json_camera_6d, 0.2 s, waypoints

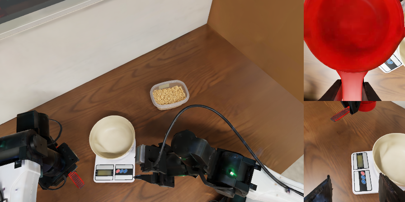R -34 183 534, -86 23 45, 3 -87 49, 46. L -242 203 568, 5 47 88, 70 -65 31, 18. Camera 792, 0 -48 -88
{"right": {"position": [-0.034, 0.183, 0.534], "rotation": [-0.508, -0.429, -0.747, 0.025, -0.874, 0.485], "gripper": 0.046}, "left": {"position": [-0.242, 0.203, 0.568], "rotation": [-0.717, -0.599, 0.357, 0.696, -0.648, 0.310], "gripper": 0.018}}

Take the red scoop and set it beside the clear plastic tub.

{"right": {"position": [-0.036, 0.185, 0.539], "rotation": [-0.510, -0.436, -0.742, 0.041, -0.874, 0.485], "gripper": 0.045}, "left": {"position": [-0.210, 0.198, 0.553], "rotation": [-0.877, -0.419, 0.235, 0.479, -0.787, 0.388], "gripper": 0.000}}
